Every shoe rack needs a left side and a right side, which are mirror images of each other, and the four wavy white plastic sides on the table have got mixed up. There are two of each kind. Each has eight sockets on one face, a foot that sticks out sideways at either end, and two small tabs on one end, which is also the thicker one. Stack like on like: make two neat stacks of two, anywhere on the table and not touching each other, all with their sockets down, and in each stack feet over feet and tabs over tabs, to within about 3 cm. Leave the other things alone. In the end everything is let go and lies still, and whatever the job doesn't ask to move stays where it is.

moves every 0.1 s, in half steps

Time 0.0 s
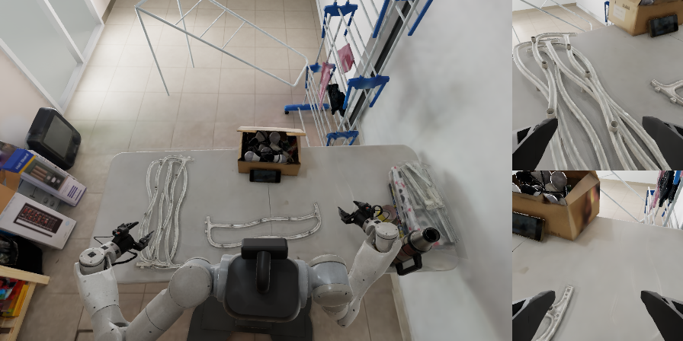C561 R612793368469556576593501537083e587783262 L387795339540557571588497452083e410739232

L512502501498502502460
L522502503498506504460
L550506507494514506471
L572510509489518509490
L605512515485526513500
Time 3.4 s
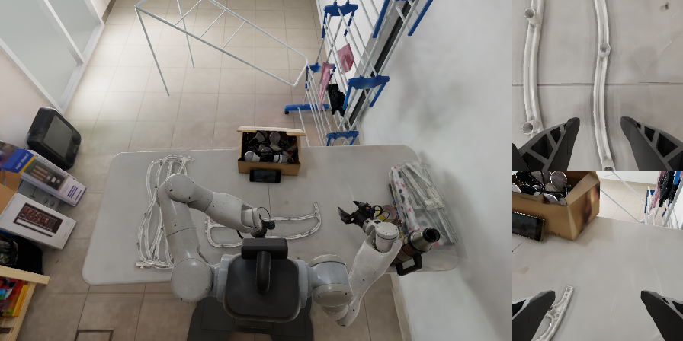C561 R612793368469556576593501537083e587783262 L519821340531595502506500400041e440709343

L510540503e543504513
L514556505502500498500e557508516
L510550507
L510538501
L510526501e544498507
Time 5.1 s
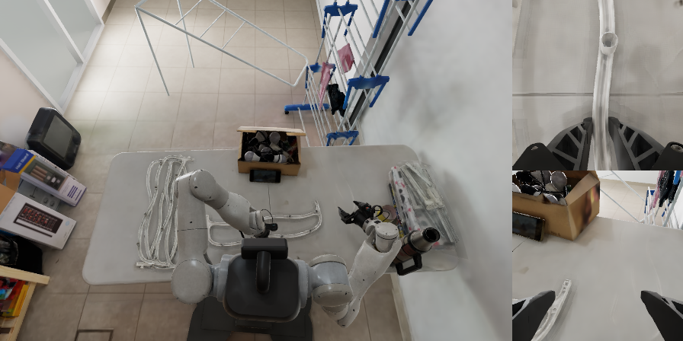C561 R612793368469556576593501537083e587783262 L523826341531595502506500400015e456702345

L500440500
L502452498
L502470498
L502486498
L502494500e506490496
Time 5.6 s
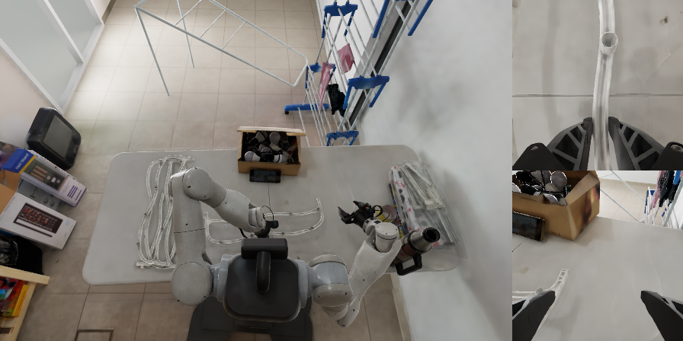C561 R612793368469556576593501537083e587783262 L523818341531595502506501400015e454695343

Le508492499
hold
hold
hold
R500500500500500500461 L498492502498500496490
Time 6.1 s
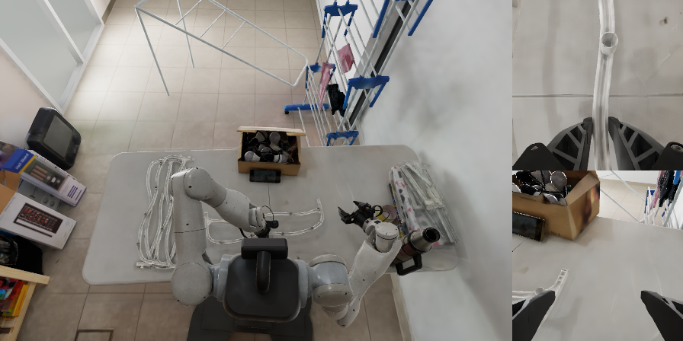C561 R612793368469556576593501537077e587783262 L523818341532595502506500400015e453694342

R500500500500500500461 L496484504498500494490
R500500500500500500475e517488481 L489464509499496486490
R500500500500500500493e522486477 L489446509495496478490
R490502497498498502500 L481424515494492470490
R480494501500496506500 L477408519494490464490
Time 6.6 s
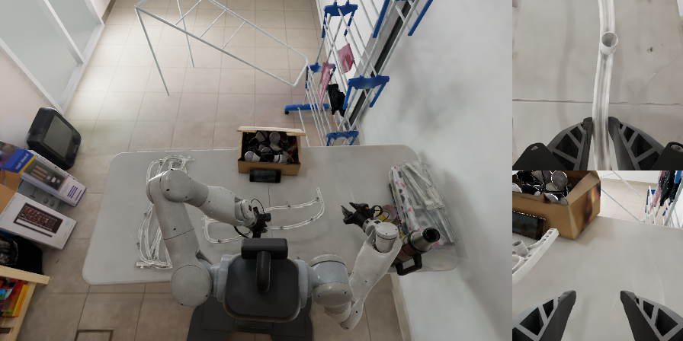C561 R611793368468556576592502538045e589781260 L520804344550587500509495401015e437689335

R460482505501490512500e521488489 L473392520493490457490
R443474508501486516500e527486490 L470384522491490451490
R419470507499482522500 L470382526491488449490e374522402
R399462509500476528500 L470386524491488451490e392538403
R387452513502474532500 L472394524491488449490
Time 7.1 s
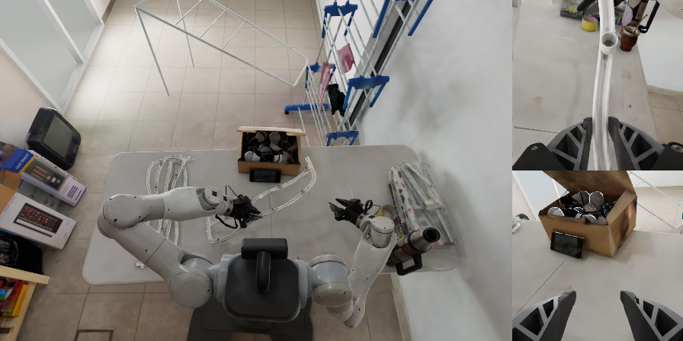C561 R592785370445548569583520552045e592781262 L513774348583556499513480403015e408691312

R383450514500472534500e525492516 L470400528493488449490
R379450512500472534500e527490518 L470412526491488451490
R383458508498472532500 L472416526491490451490
R379456510498472534500 L470426524491490449490
R379452512500472536500 L470434524491488449490e480550473
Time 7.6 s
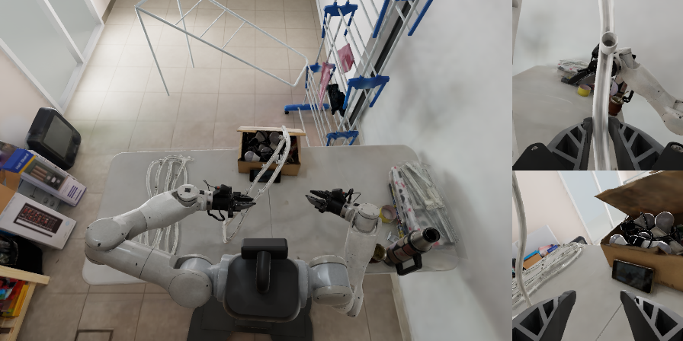C561 R562772373419526552558541570045e592782270 L506752354599513505509467406015e397703299

R379452510500472536500e495506542 L472442522491488451490
R379452510498472536500e495502542 L474446522493490449490
R381460508496472534500 L477460519493492457490
R381456508498472536500 L481472515492494465490
R387458509498472534500 L487480509496496476490
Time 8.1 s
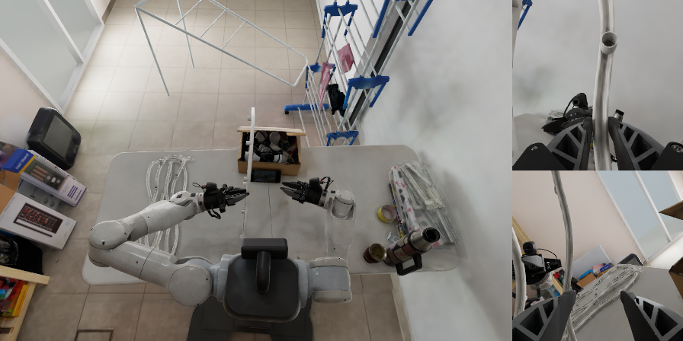C561 R531759375404498529523554581045e585785283 L500740358596475512501458409015e395710299

R393458509496474532500e471502552 L494492506499496486490
R413466508496480526500e483498541 L496496504500498494490
R429480505497484520500
R454490503497488514500
R472494502495492510500
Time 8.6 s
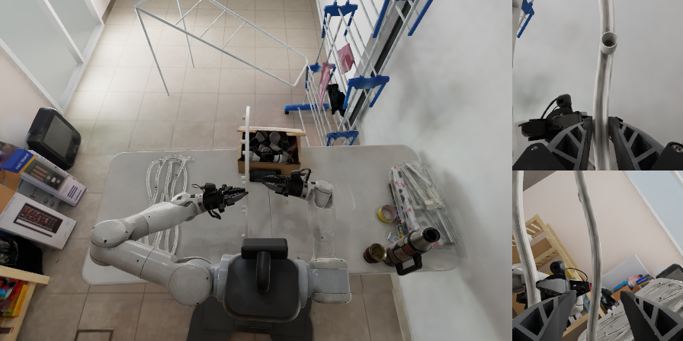C561 R513751377403480514500556583045e578785293 L499739359595471514500458409015e396711300

R490500503496498504500
R498504500e514498497
R502506500e516498493
R502508500
R502508500
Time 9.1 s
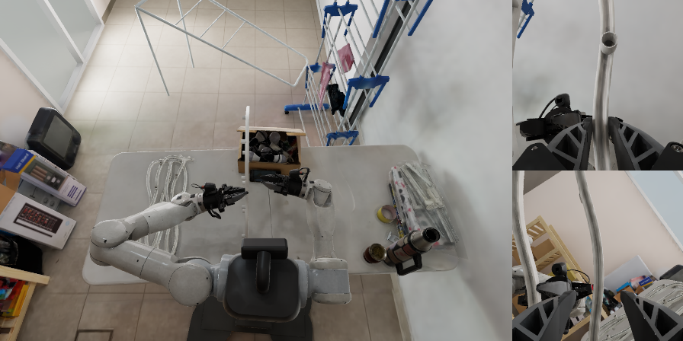C561 R512751377403479513499556583045e578785294 L499739359595471514500458409015e396711300

R502508500
R502506500
R500504500
hold
hold
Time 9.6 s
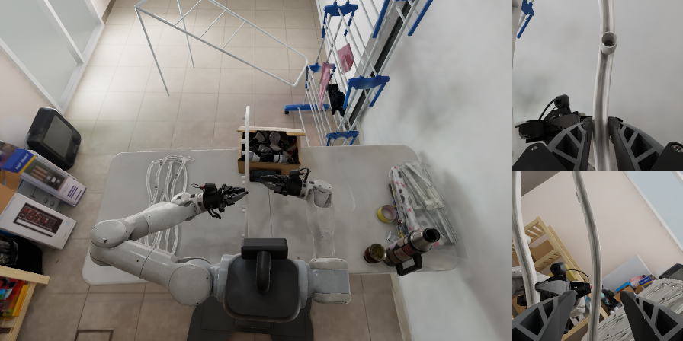C561 R512751377403479513499557582045e579785293 L499739359595471514500458409014e396711300

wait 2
R490498501
R480494503
R458486503502502502500
R441482506
R446482504e485498515
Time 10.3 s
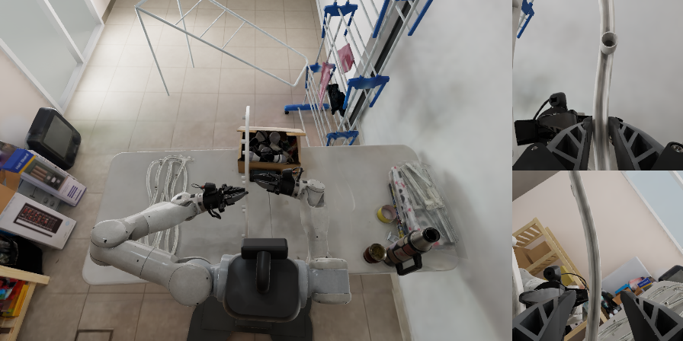C561 R503750378404478515500557582045e574785294 L499739359595471514500458409014e396711300

R460484505e499496516
R470492504
R476492502
R486494501500500500460
R496496502500500500460
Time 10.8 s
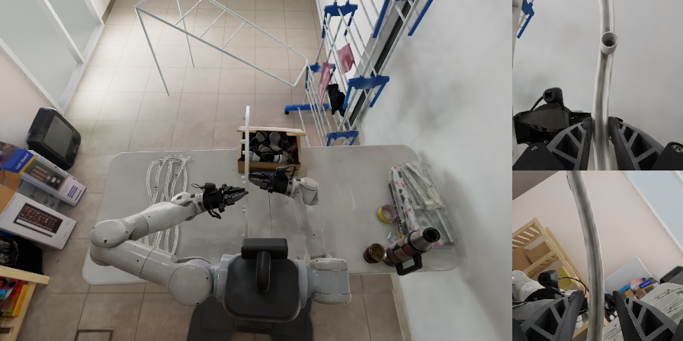C561 R498749379403479515500557582022e572785296 L499739359595471514500458409014e396711300

R498496500502500500470e508498503
R500496498502500500487
R498496498500498500487
R498496500500498500487
R500498500 L500500500500500500527
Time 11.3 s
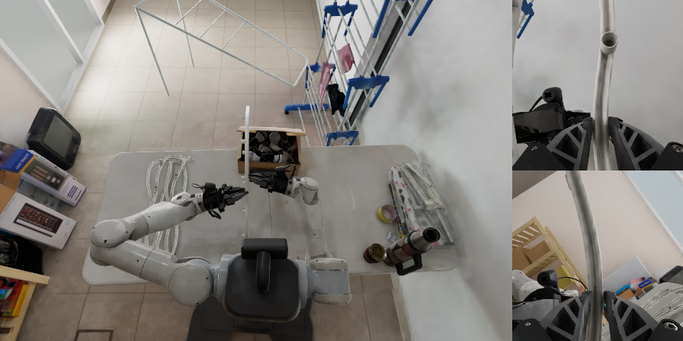C561 R497748379403479515500557582014e573785297 L499739359595471514500458409017e396711301

R500498498 L500500500500500500527
L500500500500500500521
hold
hold
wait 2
L490504497
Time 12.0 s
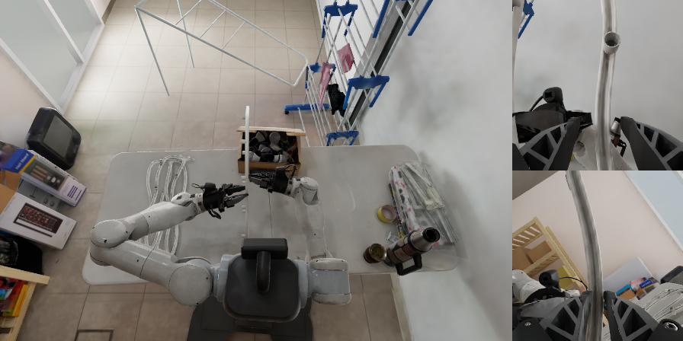C561 R497748379403479514499557582014e574785297 L499739359595471513500458409040e395711299

L478506497
R508504499498504498490 L450516495
R518506497496506496490 L430522491
R545516491489512491490e538502464 L420532497495494508500
R565524488485516489490e551500449 L420536499493492514500
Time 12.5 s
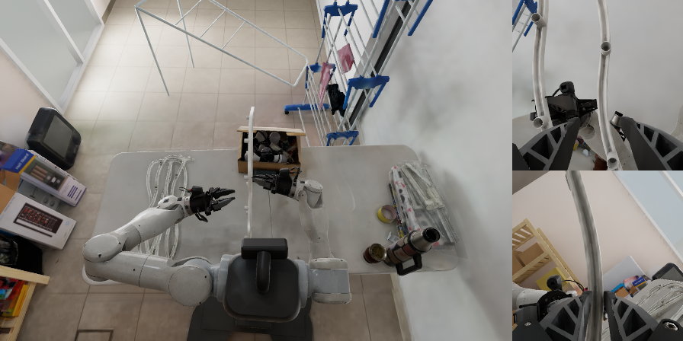C561 R503750378404484521507561579014e578785291 L485745357596475515503457410040e393716288

R591536482479524483490 L425542507486486523500
R609540481475530482490 L431550513480480533500
R624540478475534482490 L427554517477474541500
R630544480473536480490e587468401 L419558519475470546500
R632550481474536476490e590454406 L415562518473470550500
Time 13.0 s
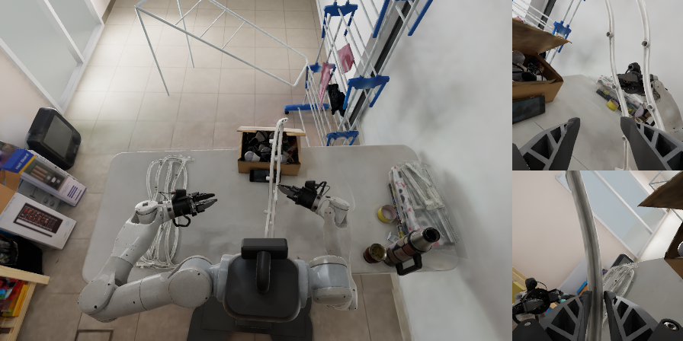C561 R532760374413507548537573557014e592782271 L464761361592516537539446425040e394731262

R631552483474536476490 L415566516471472550500
R629554486474534474490 L415566516473472550500
R629556490474534472490e560442438 L415566514473472550500
R629560496470532468490e567436456 L415566512471472550500
R626564498468530466490 L415568514471472550500
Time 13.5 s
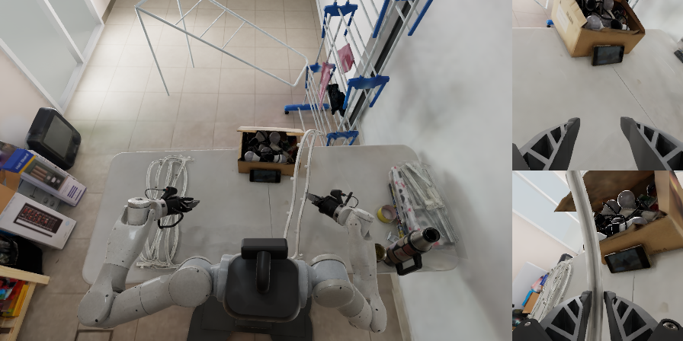C561 R565774372437541566568570522014e608768256 L440779365560565546579458456040e394731258

R620568508468526462490 L417568515471474550500
R615572514467522460490e571432519 L417566513471474550500e483460551
R603576521465518460490e586412540 L415568512471472550500e484454565
R593584524463516457490 L415572510469472550500
R580590529463512457490 L421566509471476546500
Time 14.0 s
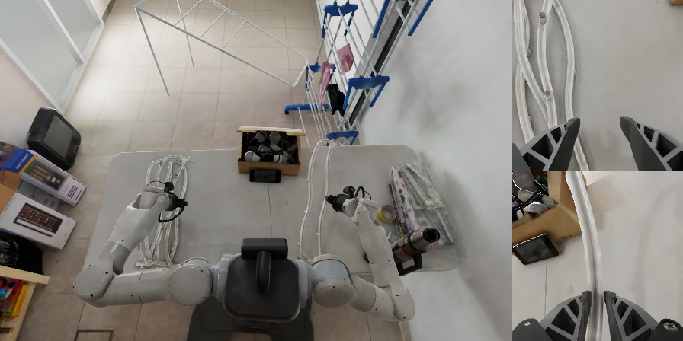C561 R592794377470578556590542489014e623753266 L418797369512593534599493486040e391722273

R572590537463508459490e563384612 L427560507475478542500
R561596540464506462490e526444620 L439550506480482533500
R565602540463506457490e478530617 L452542503482486527500
R537590545470504466490e455566605 L466528502489490517500
R515566549479500477490 L482518501493494510500
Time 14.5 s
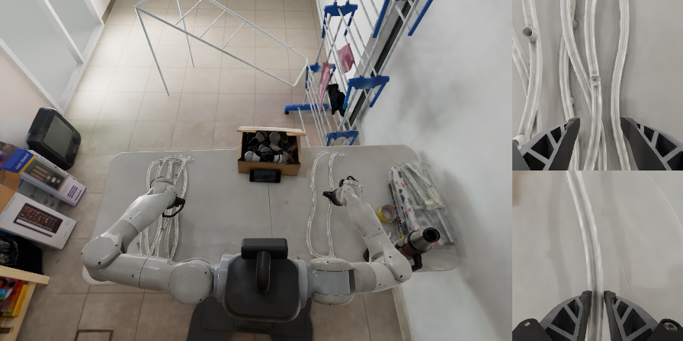C561 R605818386501595530597506478014e625749291 L406807371484597519599516499040e392716290

R512540533487500485490 L490508499496496504500
R507526518493502491490 L498504498e503484510
R503512508e501490518 Le502486504
R500504502e507484509
R506498502
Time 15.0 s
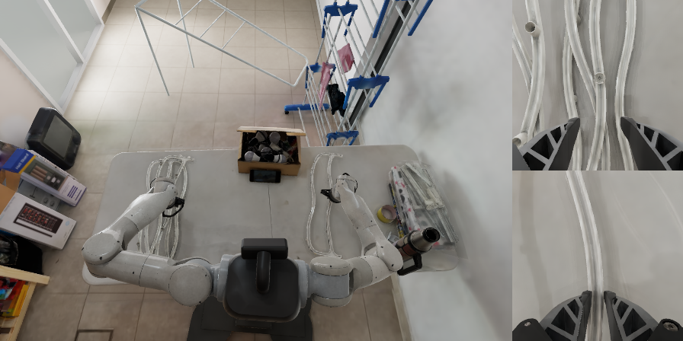C561 R606823389506596525597500477014e621752298 L405807371483597518599517500040e393714292

hold
hold
hold
hold
hold
